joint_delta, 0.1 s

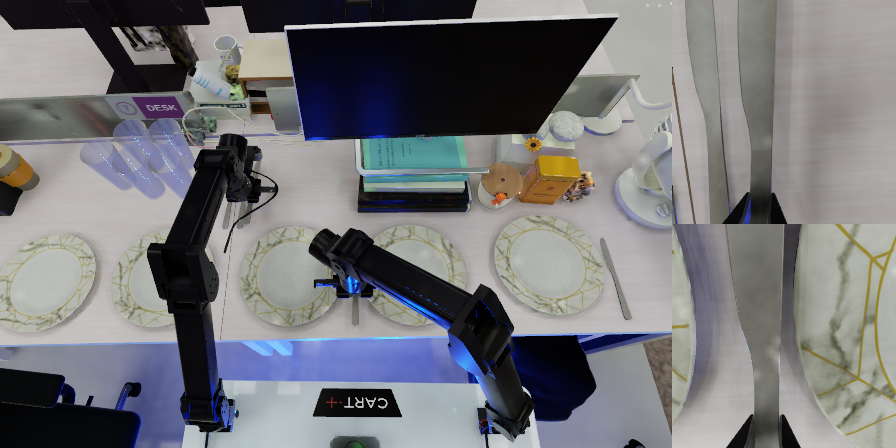R joints 51 121 100 -71 1 50, 254 3 47, -2 -4 -100, 0 -100 4, 11. L joints -4 134 120 -62 0 0, 510 273 49, 23 -1 -97, -6 -100 0, 11. Camera 7 11 927, 43 4 -90, 0 -100 -4

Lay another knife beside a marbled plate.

R501493504501496500489 L500491497501499500489
